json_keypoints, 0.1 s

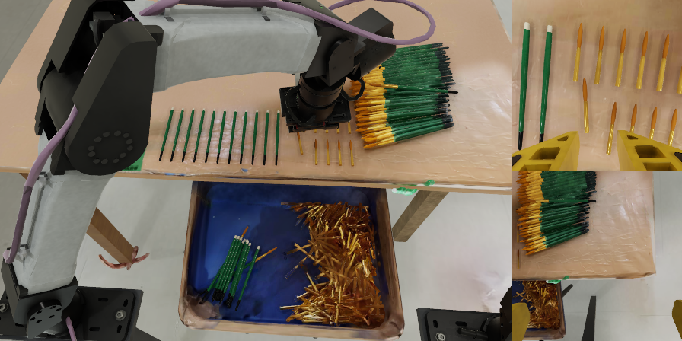R 270 -355 311, 46 0 -89, 0 -100 0, 94. L 327 -45 70, 34 1 -94, 14 -99 4, 25. Camera -85 2 561, 53 7 -84, 7 -100 -4
{"right": {"points": [215.0, -354.1, 417.2, 270.0, -297.3, 310.4, 269.9, -411.7, 310.8]}, "left": {"points": [285.7, -46.2, 182.7, 329.8, -67.0, 70.7, 323.3, -22.5, 69.0]}}

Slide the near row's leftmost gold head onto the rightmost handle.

{"right": {"points": [214.9, -354.0, 417.3, 269.9, -297.3, 310.4, 269.8, -411.7, 310.8]}, "left": {"points": [285.6, -44.6, 174.8, 328.8, -62.1, 61.8, 322.0, -16.5, 61.6]}}
